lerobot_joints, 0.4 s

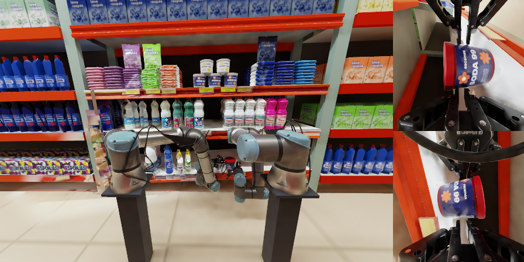R joints 87 9 103 -281 -97 97, 559 -281 -327, 97 -18 -19, 16 -13 98, 16. L joints 41 6 67 -241 -89 -92, 641 -178 -320, 65 -73 -20, -15 13 -98, 15. Camera -559 14 277, 97 4 -25, 4 -100 -2
{"right_j1.pos": 86.6, "right_j2.pos": 8.7, "right_j3.pos": 102.9, "right_j4.pos": -280.8, "right_j5.pos": -96.9, "right_j6.pos": 97.3, "right_grip.pos": 18, "left_j1.pos": 41.1, "left_j2.pos": 6.2, "left_j3.pos": 66.8, "left_j4.pos": -241.4, "left_j5.pos": -89.1, "left_j6.pos": -91.6, "left_grip.pos": 17}

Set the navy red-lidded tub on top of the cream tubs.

{"right_j1.pos": 87.6, "right_j2.pos": 8.1, "right_j3.pos": 102.5, "right_j4.pos": -280.1, "right_j5.pos": -97.8, "right_j6.pos": 97.5, "right_grip.pos": 17, "left_j1.pos": 40.5, "left_j2.pos": 6.2, "left_j3.pos": 66.9, "left_j4.pos": -241.5, "left_j5.pos": -88.5, "left_j6.pos": -91.9, "left_grip.pos": 18}
